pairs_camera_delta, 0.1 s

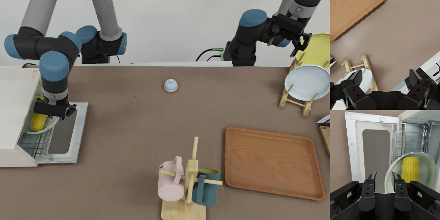R -407 21 886, -33 53 78, -94 -17 -29, 28. L 436 -229 887, 0 56 83, -73 -56 38, 85. Camera 918, 1 -55 -83

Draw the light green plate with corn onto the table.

R: position x=-7 y=-14 z=+28 rotation rx=+0.1 ry=+0.0 rz=+0.0 | L: position x=+0 y=+0 z=+0
